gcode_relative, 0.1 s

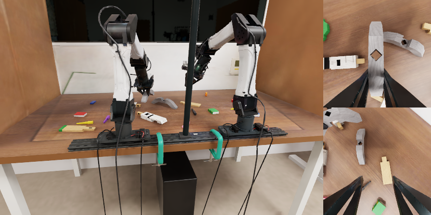R 384 -111 145, 35 36 -87, 72 -70 0, 63. L 375 148 94, 45 -15 -88, -34 -94 -1, 26. Camera -597 174 378, 93 -11 -36, -12 -99 0

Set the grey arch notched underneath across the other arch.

T2 G91 G1 X2.4 Y-13.3 Z1.2 A0.0 B0.0 C-3.3 S14.0
